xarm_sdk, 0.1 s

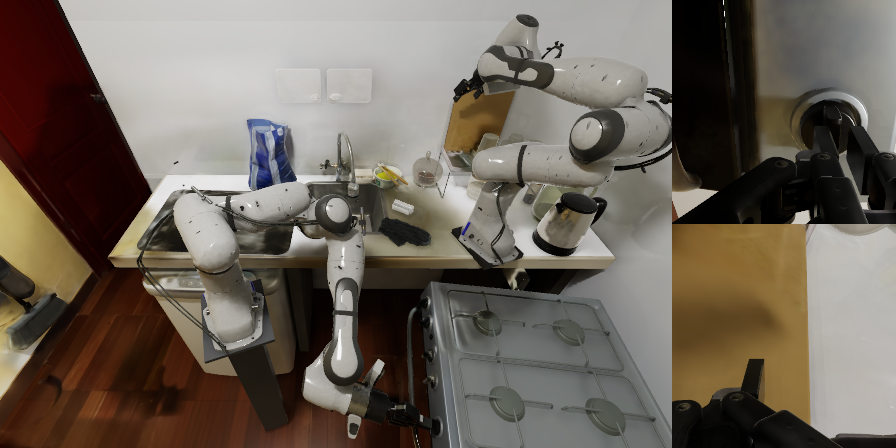R 353 -536 413, 50 -1 -86, 1 100 -1, 89. L -484 47 -67, -54 -82 -22, -13 -18 98, 16. Camera -657 363 908, 69 -25 -68, -34 -94 0
right.set_servo_cartesian([352.5, -535.5, 413.2, -179.6, 30.3, 179.9])
right.set_gripper_position(850)
left.set_servo_cartesian([-484.1, 46.8, -66.5, 102.5, -0.5, -33.4])
left.set_gripper_position(150)

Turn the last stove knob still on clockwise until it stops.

left.set_servo_cartesian([-486.4, 43.2, -70.9, 103.0, -0.5, -33.3])
left.set_gripper_position(148)
